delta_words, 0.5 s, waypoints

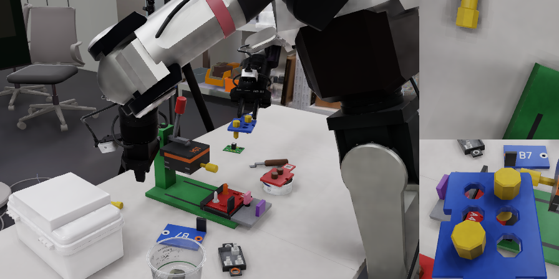R 108 394 1113, -22 58 -79, -96 0 27, 30. L -164 473 908, -4 98 21, 19 -20 96, 26. Camera 590, 0 39 92, 100 0 0

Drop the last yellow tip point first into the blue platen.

R right 0 close 12 L left 43 down 16 away 5 tipnear 8 cw 11 tipleft 13 close 1
